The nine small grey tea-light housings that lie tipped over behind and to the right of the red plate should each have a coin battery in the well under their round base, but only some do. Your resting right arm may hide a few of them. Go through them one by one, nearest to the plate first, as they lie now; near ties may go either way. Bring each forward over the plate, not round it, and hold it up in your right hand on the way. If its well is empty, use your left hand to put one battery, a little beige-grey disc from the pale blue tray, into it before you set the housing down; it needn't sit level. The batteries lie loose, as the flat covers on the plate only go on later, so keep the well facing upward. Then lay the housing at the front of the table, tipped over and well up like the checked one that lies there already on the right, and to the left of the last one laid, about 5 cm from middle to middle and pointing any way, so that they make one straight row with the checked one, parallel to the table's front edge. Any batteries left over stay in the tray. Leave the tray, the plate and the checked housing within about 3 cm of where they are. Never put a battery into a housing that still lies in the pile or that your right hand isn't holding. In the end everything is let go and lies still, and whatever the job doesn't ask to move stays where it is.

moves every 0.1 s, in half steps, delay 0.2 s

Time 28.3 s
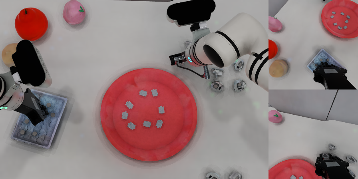C568 R533692347491592537597499526031e568591276 L447691309518598510548500412009e410573266

R494458496 L502458500
R488448493506492504490 L512444509502500498492
R486450491510488507490 L521442513504500498492
R485458483515482511490 L535448514504502496492
R477458481521476517490 L539452516504504496492
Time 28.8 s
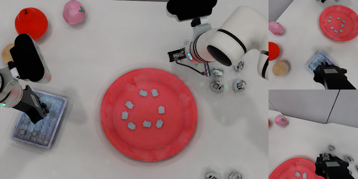C568 R531683345488591540596501528031e577589276 L451682309520597510548499412009e408568267

R475464475521474519490 L545456514502504496492
R473464477521476519490 L549456515504504496492
R471468474521476519490 L553458515504504494492
R469470472521476519490 L551460517504504494492
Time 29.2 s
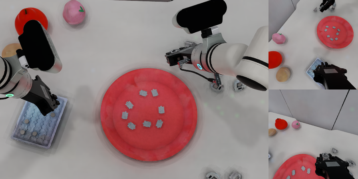C568 R526675342469581550589506545031e592590271 L460673311523597511546499411009e409563269

R470472470521476519490 L551462515
R468472470521476519490 L553462513502502496492
R470472470521476519490 L555462513504506494492
R470472470521476519490 L555464511504504494492
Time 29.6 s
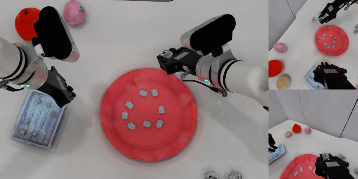C568 R519668337449567554578509561031e601593263 L470665314527596513544500410009e412560272

R469472472521478519490 L558464509502504494492
R471474472521478519490 L557462511502504494492
R473476473521478517490 L558464509502502494492
R475478475521478517490 L556466509502504496492
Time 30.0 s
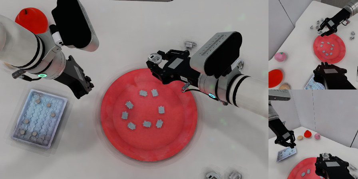C568 R511662331432550553565509575031e606595258 L481658316531594514542500409009e416558275

R485486485513486511490 L536478506e519484513
R485490487512488509490 L530480506502502498492
R481486487511488511490 L530480508
R483488485512488509490 L534476510502502496492
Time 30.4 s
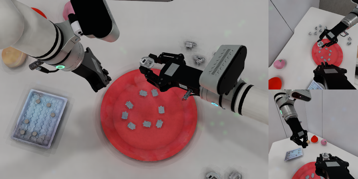C568 R507658327421537550555505583031e606596257 L489654317533593514541500409009e420555278

R487490489510490507490 L526484505
R481486485510488509490 L528482506
R473480478511486511490 L538476506
R481486485508492506490 L528482506
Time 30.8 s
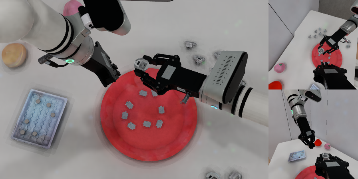C568 R504655324415528545548502588031e604598257 L494650318534593515540500408009e423554280

R494498496 L512494501
hold
hold
hold
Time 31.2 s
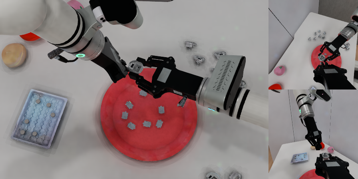C568 R502653322413524543545500590031e602598257 L498648319534593515540500408009e426553281

L514502505
L525506511
L533508512
L532510510
L528510508
L526510507
